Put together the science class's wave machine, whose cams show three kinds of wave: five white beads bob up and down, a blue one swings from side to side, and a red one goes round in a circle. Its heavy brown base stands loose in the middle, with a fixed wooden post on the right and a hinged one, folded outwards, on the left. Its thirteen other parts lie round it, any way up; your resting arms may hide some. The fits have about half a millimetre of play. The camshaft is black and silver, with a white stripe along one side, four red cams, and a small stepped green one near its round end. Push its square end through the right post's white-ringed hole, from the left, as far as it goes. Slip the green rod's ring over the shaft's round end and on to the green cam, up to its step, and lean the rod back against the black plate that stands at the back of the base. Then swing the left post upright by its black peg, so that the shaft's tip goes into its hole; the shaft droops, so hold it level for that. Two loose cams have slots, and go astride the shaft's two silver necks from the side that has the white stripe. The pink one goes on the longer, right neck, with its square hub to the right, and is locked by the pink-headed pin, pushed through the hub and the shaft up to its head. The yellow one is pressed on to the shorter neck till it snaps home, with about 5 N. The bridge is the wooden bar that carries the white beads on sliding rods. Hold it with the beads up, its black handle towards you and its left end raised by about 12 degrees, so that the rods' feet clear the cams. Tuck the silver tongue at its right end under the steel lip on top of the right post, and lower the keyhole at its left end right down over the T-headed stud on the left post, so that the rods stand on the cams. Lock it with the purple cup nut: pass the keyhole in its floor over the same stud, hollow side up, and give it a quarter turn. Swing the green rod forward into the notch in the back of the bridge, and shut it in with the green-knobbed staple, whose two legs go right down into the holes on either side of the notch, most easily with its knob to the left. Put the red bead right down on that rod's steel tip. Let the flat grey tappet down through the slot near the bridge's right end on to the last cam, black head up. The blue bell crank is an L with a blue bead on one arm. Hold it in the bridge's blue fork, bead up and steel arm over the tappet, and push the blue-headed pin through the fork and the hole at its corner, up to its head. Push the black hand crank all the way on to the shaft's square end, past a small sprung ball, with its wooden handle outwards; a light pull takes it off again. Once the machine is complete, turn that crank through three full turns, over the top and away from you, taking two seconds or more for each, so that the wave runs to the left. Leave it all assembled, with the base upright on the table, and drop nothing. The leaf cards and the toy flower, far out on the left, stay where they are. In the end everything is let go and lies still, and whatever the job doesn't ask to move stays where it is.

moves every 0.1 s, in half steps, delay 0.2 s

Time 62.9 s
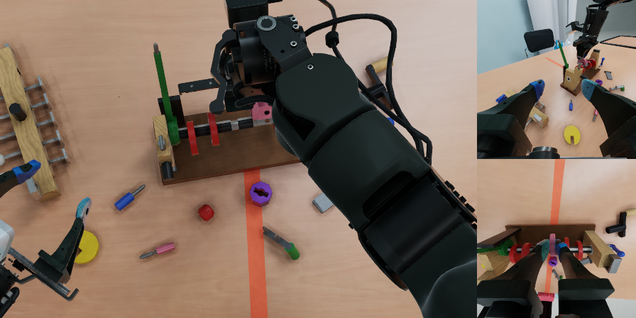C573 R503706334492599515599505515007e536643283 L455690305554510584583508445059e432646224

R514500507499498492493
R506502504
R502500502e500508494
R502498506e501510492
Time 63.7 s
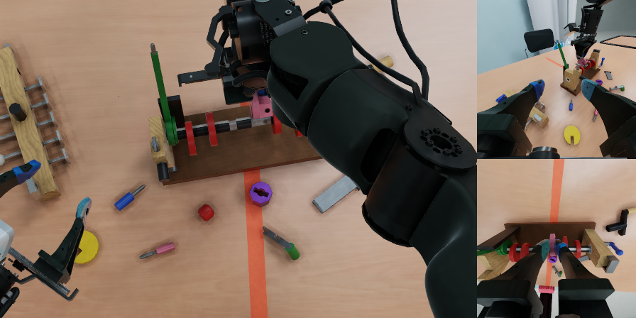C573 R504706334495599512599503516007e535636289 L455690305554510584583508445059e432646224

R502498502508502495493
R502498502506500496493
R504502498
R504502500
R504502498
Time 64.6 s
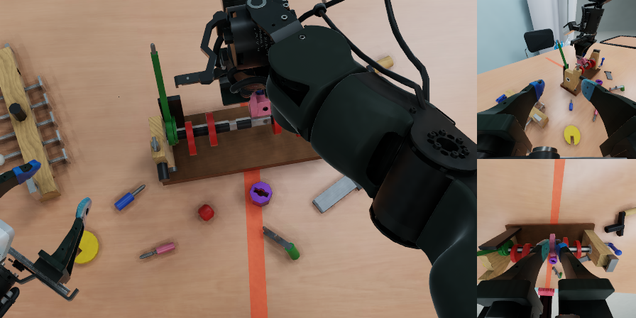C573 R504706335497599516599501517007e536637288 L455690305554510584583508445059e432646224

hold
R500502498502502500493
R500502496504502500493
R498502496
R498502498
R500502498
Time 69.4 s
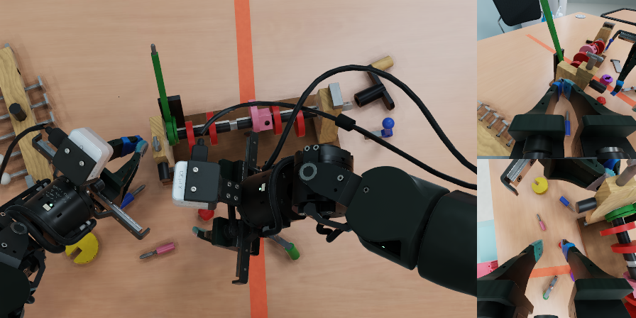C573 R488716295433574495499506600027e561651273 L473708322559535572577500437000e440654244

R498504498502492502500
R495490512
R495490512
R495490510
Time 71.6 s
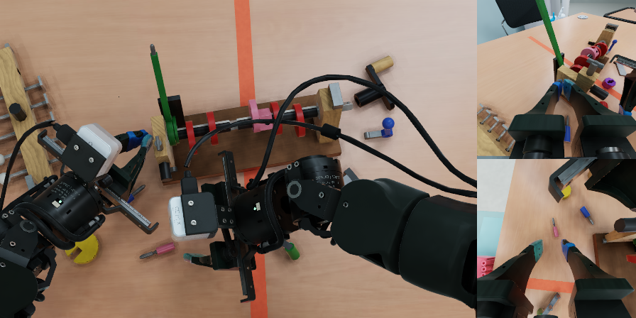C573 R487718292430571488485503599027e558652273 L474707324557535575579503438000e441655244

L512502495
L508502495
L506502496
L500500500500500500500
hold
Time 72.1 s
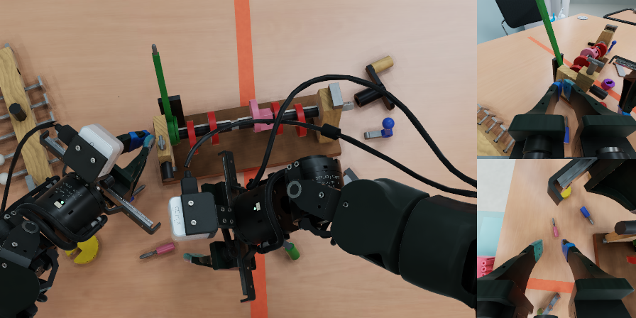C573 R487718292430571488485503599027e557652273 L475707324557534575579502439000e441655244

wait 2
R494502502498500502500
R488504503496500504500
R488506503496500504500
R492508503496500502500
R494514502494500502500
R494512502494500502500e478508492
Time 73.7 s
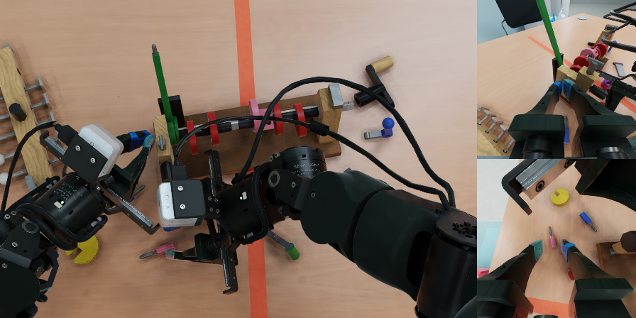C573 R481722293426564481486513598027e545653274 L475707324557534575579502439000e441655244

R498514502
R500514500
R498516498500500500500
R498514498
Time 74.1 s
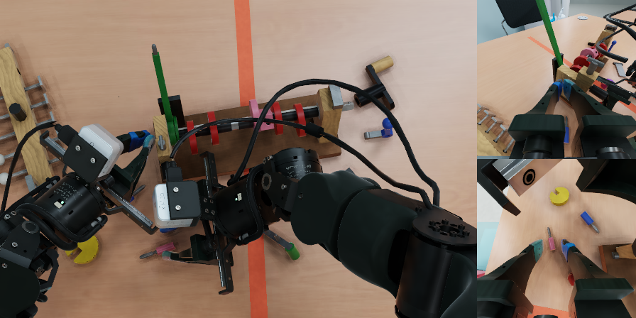C573 R480724293426564480486514598027e540652274 L475707324557534575579502439000e441655244

R502508500
R504504502
R504504502
hold
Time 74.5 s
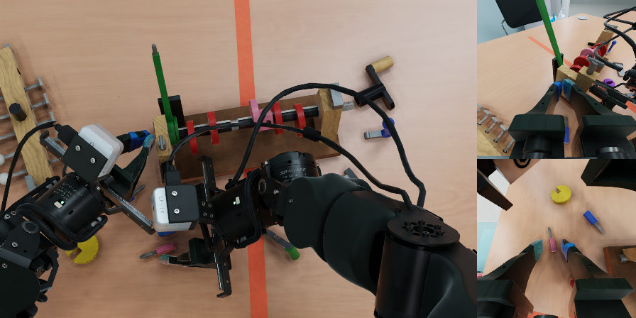C573 R480726292426564480485514598027e537652274 L475707324557534575579502439000e441655244

hold
hold
hold
R500500500500500500472
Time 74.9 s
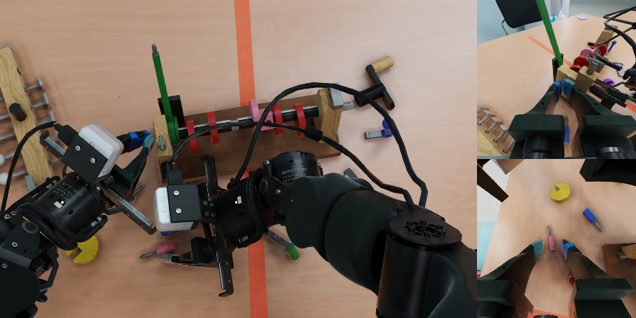C573 R480726293426564480486514598027e537652274 L475707324557534575579502439000e441655244

R500500500500500500472
R500502500500500500486
R500502500500500500491
R502500500500500498491
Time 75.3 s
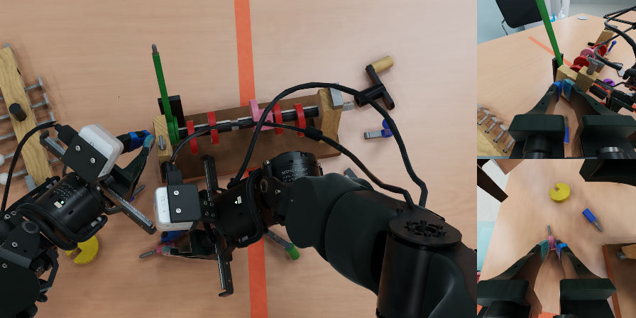C573 R480726293425564480486514598009e537652274 L475707324557534575579502439000e441655244

R502500500500500498491
hold
hold
hold
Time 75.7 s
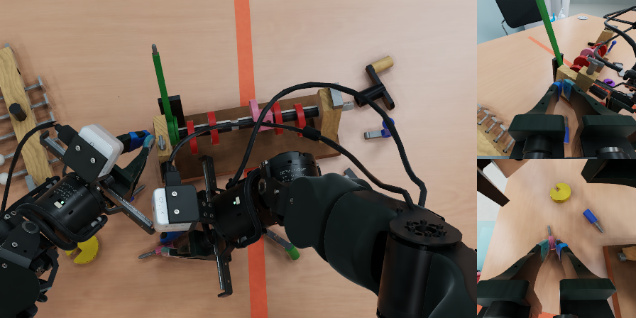C573 R480726292426564480486514598009e537652274 L475707324557534575579502439000e441655244

hold
hold
R508498497500514500491
R519496491500530500491
R523498482498532502491
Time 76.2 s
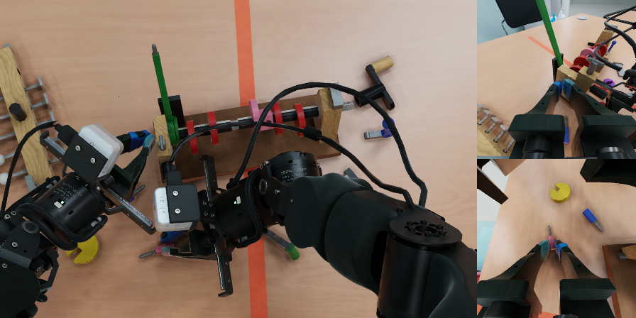C573 R480726293426565483489513599009e541653272 L475707324557534575579502439000e441655244

R514498477498524504491
R505496482498516502492
R507500484498516502491
R509502489500518502492
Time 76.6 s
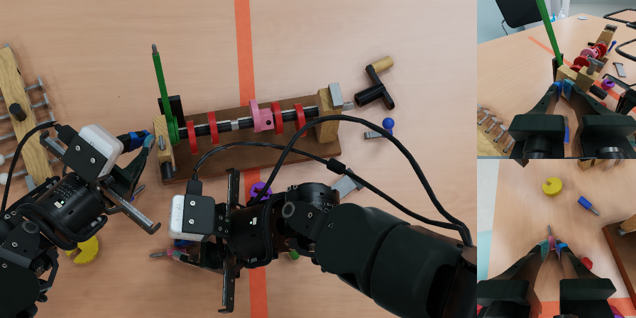C573 R484726290424565497507513599009e552656266 L475707324557534575579502439000e441655244

R511502487498518502492
R507502488498510500492
R503502492
R500502496
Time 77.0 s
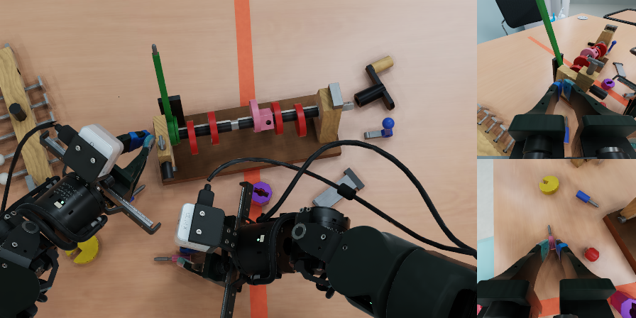C573 R485726289424564505517513598009e555658262 L475707324557534575579502439000e441655244

R502502496498500500514
R502502496498500500513
R502502496500502500509
R500500498
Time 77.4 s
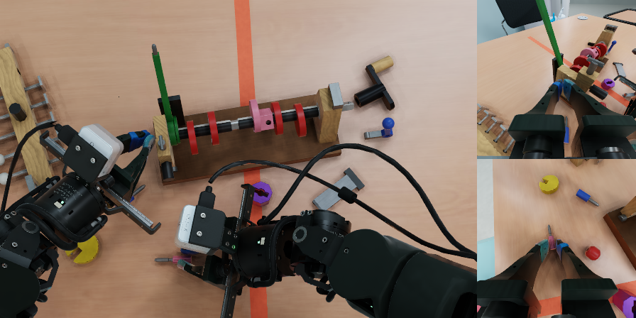C573 R485726289424565505517513598020e556658262 L475707324557534575579502439000e441655244

hold
hold
hold
hold
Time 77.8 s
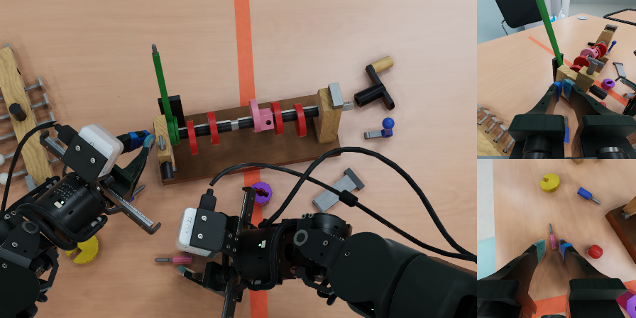C573 R485726288424565505518513597020e556658262 L475707324557534575579502439000e441655244

R498498498500486502500
R494498496500472502500
R498498504502466498500
R496496506502468498500
R500498506502482500500
R502500504
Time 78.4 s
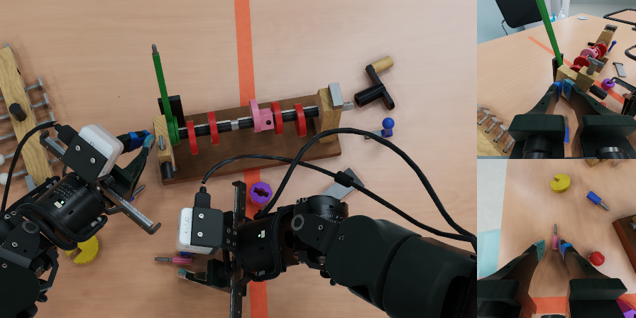C573 R485726287424564490499514599020e554656266 L475707324557534575579502439000e441655244

hold
hold
hold
R502502502513508493500
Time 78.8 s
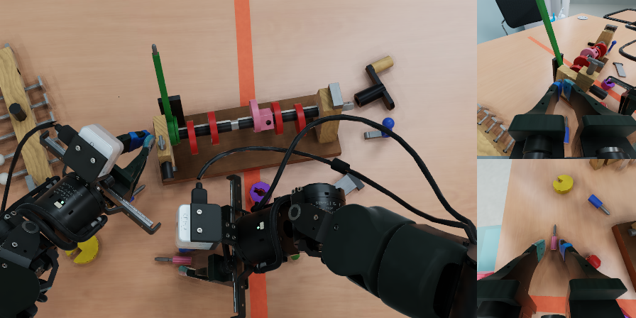C573 R485726288424564489497514599020e553656267 L475707324557534575579502439000e441655244

R506506506525520486500
R500502496515514493500
R497498490
hold
hold
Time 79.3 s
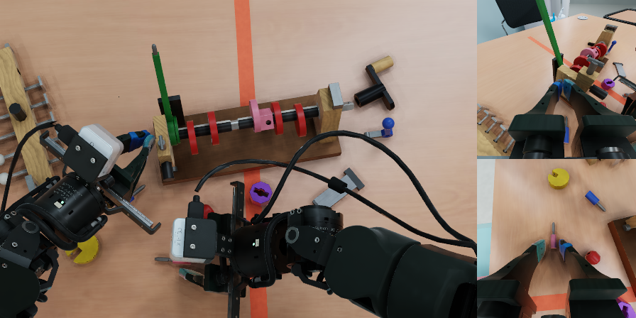C573 R485727288428569501505504600020e556657264 L475707324557534575579502439000e441655244

hold
R502500502500500498479
R502500502500500500479
R500500502500500500492
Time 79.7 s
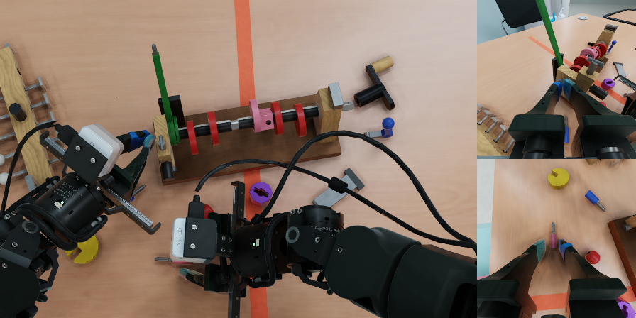C573 R486727288428569501505504600008e556657264 L475707324557534575579502439000e441655244

R500500500500500500493
R500500500500500500493
hold
hold
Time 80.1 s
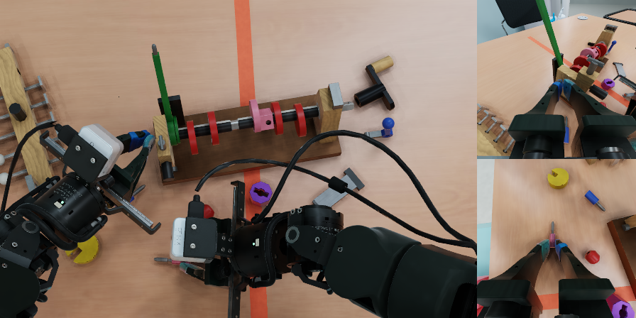C573 R486727288428569501505504600008e557657264 L475707324557534575579502439000e441655244

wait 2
R504472504498506500493
R509444511496514500493
R516434525490532503493
R524442532484548503493
R533450538482554501493
R535452539482554503493
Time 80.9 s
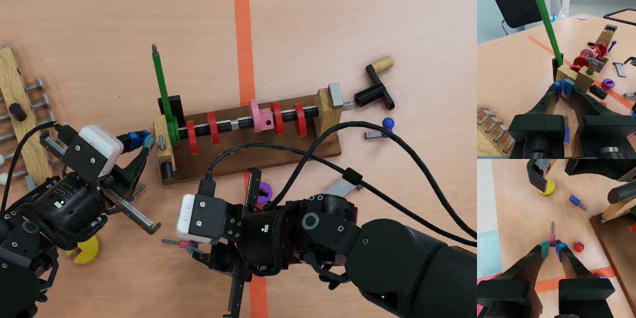C573 R490717293430571511526511596008e563656261 L475707324557534575579502439000e441655244

R533454538482554503493
R535458537482554501493
R532460534478552504493
R530464534475550506493
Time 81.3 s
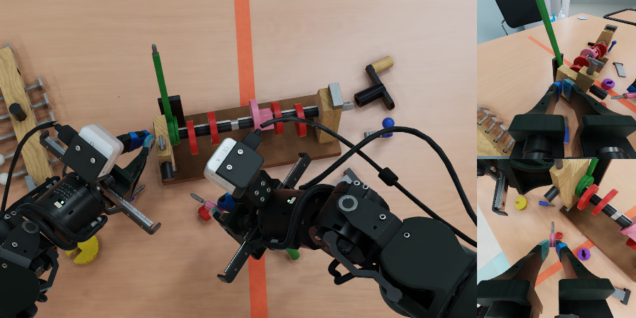C573 R497708301438574528561522576008e567656256 L475707324557534575579502439000e441655244

R530470532473550508493
R528474530469548510493
R522480526467544514493
R520484526467544516493
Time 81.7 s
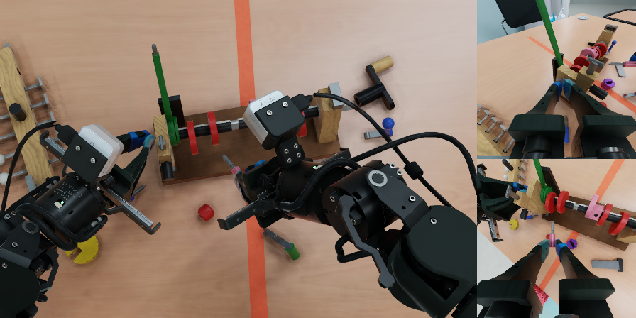C573 R503702308446578533581537544008e567657254 L475707324557534575579502439000e441655244

R518492523465542519493
R517498521462540521493
R517502519460536521493
R513502517460534523493
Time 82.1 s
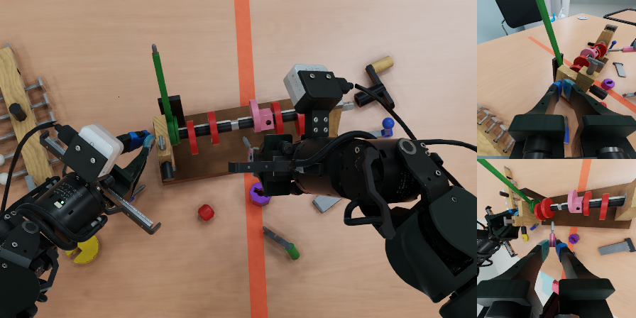C573 R506699312445579529583555508008e564658255 L475707324557534575579502439000e441655244

R513506517460536525493
R513508517460536527493
R513508515460534527493
R513508517460534525493e463506509
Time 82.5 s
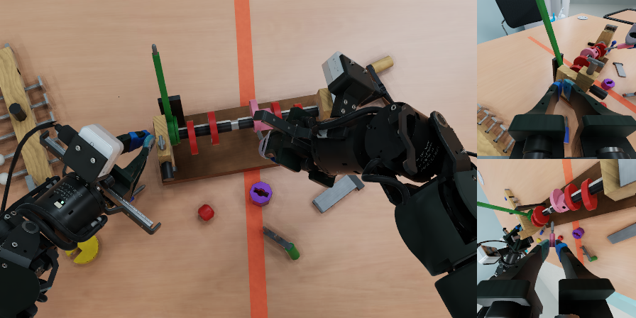C573 R508699315437575521570566471008e560658256 L475707324557534575579502439000e441655244

R505510514471522518493e463504513
R495508514481512515493
R497506508491504507493
R498500504
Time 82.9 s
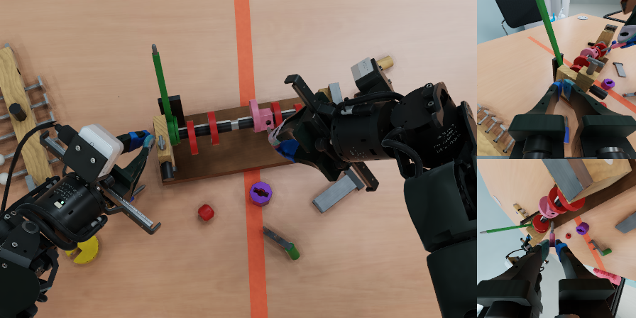C573 R510701318431571516554565447008e556659258 L475707324557534575579502439000e441655244

R496498502
R496498502
R496498502
R496496500
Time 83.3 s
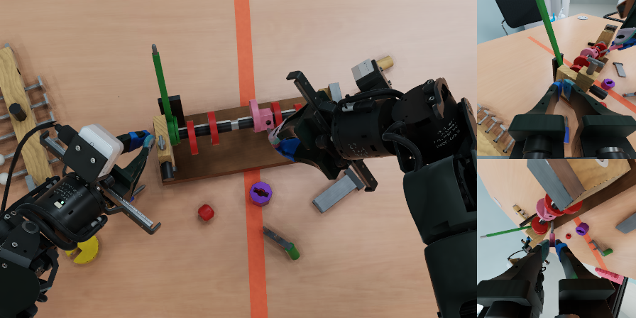C573 R510702318431570515554565446008e555659259 L475707324557534575579502439000e441655244

R496498500
hold
hold
hold
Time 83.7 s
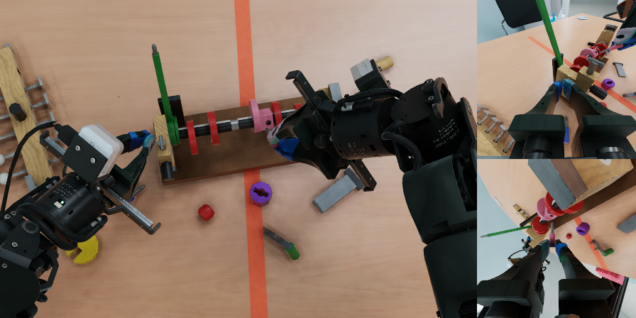C573 R509701318430570515553565446008e555659260 L475707324557534575579502439000e441655244

hold
R502498502500504498493e498502498
R502496504501508492493e494504494
R504496504501508492493e493504491
R502500498500504496493e494502494
R502504496
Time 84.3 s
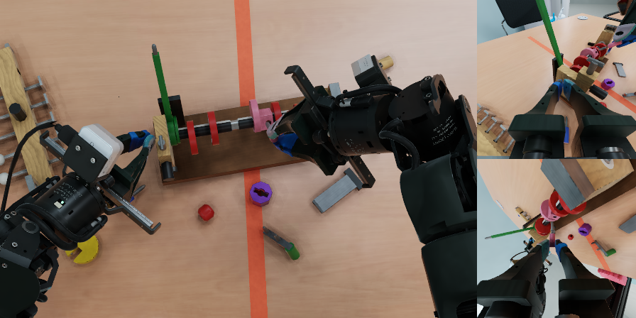C573 R509700320432571518553564445008e554659259 L475707324557534575579502439000e441655244

R500506494
R502506496
R502506496
R502504496
R502502498
